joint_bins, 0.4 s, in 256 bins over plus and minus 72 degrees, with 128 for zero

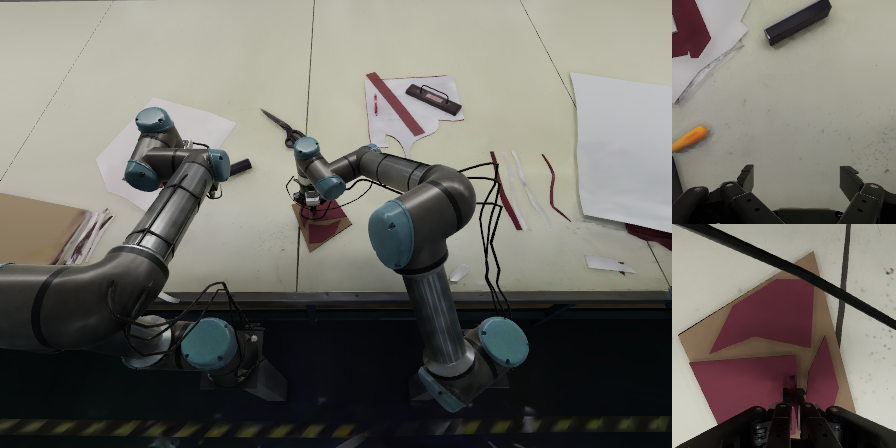R joints 122 -52 85 -123 -90 27, 515 130 30, 1 1 -100, -10 100 0, 7. L joints 88 -95 114 -109 -90 178, 439 470 206, 0 0 -100, 1 -100 0, 88. Camera -196 38 1083, 52 1 -85, 0 -100 -1

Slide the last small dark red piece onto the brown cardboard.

128 128 128 128 128 128 0 128 128 128 128 128 128 254
